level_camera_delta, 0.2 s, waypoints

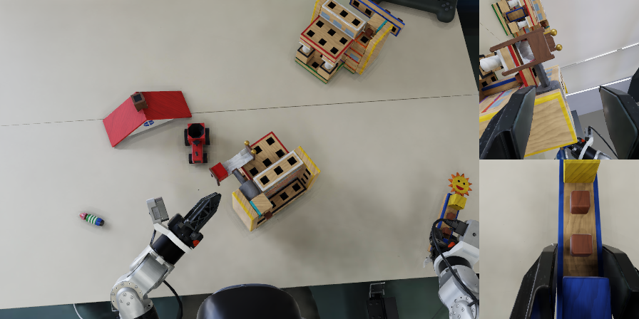R 403 894 139, 20 70 68, 90 14 -41, 31. L -46 797 189, 67 -9 74, 17 -95 -27, 50. Camera 950, 0 95 31, 100 0 0

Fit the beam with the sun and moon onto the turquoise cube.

R494469506508483510486 L492487493515491518501
